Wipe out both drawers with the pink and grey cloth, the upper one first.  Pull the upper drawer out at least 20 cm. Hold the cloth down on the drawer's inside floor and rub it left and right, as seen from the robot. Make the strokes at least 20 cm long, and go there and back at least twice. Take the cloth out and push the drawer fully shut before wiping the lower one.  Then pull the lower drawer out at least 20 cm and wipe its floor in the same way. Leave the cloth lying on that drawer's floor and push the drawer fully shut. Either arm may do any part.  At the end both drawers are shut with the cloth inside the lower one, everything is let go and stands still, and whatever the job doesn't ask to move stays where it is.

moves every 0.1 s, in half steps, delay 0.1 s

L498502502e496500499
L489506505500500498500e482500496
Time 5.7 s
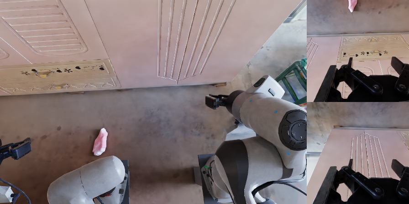C572 R557662305496587550400500493088e588653166 L387662269496587550400498495088e462659158

L476512511503500496500e461500490
L460522523503500492500e431500486
L444532539503500490500e398500482
L433544557502500486500e365498483
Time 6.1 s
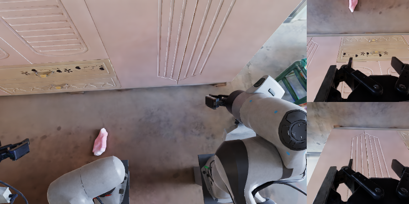C572 R557662305496587550400500493088e588653166 L384665269498586550400501494088e459660157

L427558576500500484500e336498487
L422574592499498480500e316496498
L422592606497498479500e304498513
L427612619493498479500e298498530
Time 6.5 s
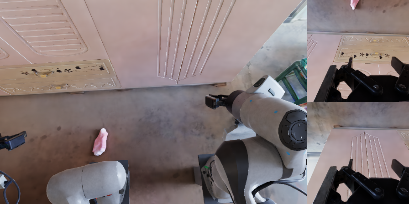C572 R557662305496587550400500493088e588653166 L374676278505586551401509494088e439661156

L439636631487498478500e295500550
L456660639483498479500e296502570
L476682644478500483500e301502591
L500702643473502488500e311504609
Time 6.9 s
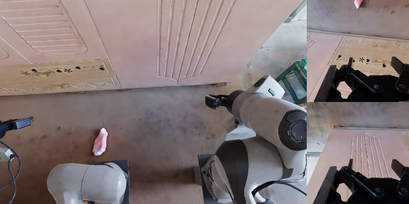C572 R557662305496587550400500493088e588653166 L367700296516588546402521493088e411664162

L523718635471504492500e325504625
L546728620468504498500e341504639
L563736598465506503500e358502650
L577738571464510509500e377500656
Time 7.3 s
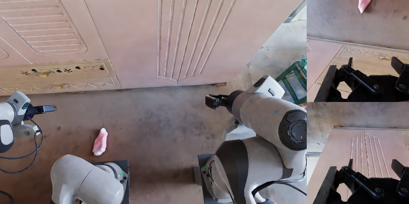C572 R557662305496587550400500493088e588653166 L374735316523592531404527493088e385668179

L585734544466514515500e396496661
L586724518469516520500e415494660
L582710491472518524500e431490658
L573692470476522527500e448486652
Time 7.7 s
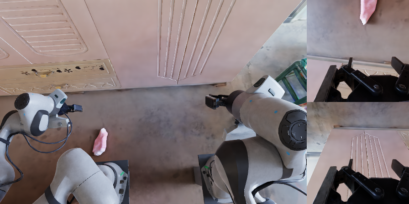C572 R557662305496587550400500493088e588653166 L391773322522597513403522497088e368672201

L559672452478524527500e462482644
L545650440482524528500e473480636
L529628435486524526500e482478625
L517606436488524525500e490476614
